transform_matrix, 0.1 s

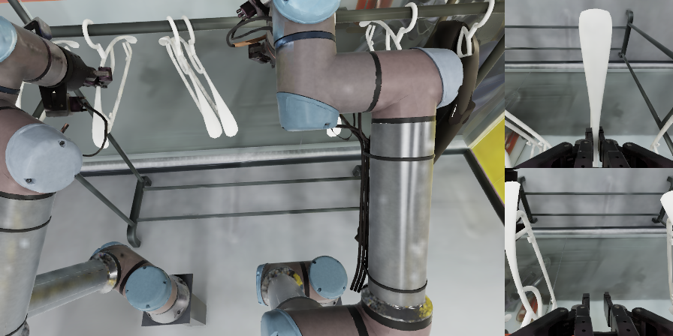R 356 -127 1241, 64 0 -77, 1 100 0, 20. L 371 285 1196, 64 -1 -77, 1 100 0, 8. Camera -170 -48 1630, 54 -1 -84, -6 -100 -2
right matrix: -0.769 0.010 0.640 0.356 0.009 1.000 -0.004 -0.127 -0.640 0.002 -0.769 1.241; gripper: 0.020
left matrix: -0.769 0.009 0.639 0.371 0.004 1.000 -0.010 0.285 -0.639 -0.005 -0.769 1.196; gripper: 0.008

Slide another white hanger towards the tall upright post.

right matrix: -0.768 -0.010 0.640 0.356 -0.007 1.000 0.009 -0.119 -0.640 0.002 -0.768 1.241
left matrix: -0.770 0.009 0.638 0.370 0.004 1.000 -0.009 0.285 -0.638 -0.004 -0.770 1.198; gripper: 0.028
